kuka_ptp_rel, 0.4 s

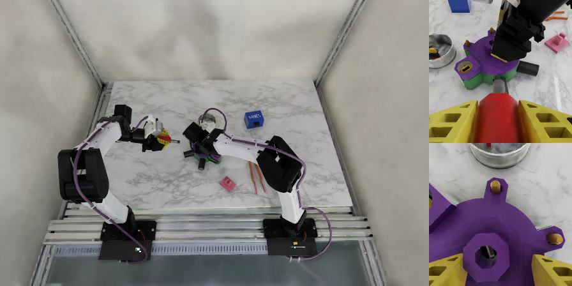R joints 53 115 83 -36 24 46, 334 7 65, 53 1 -85, 2 -100 1, 51. L joints 3 94 62 -47 60 76, 312 168 149, 12 -87 -48, -99 -14 1, 30. Camera -171 -4 943, 51 -2 -86, -1 -100 1

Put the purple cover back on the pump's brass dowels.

R: PTP_REL {A1 1.07, A2 -1.83, A3 1.99, A4 -4.28, A5 0.56, A6 1.02}
R: GRIP(51.2)
L: GRIP(0.0)
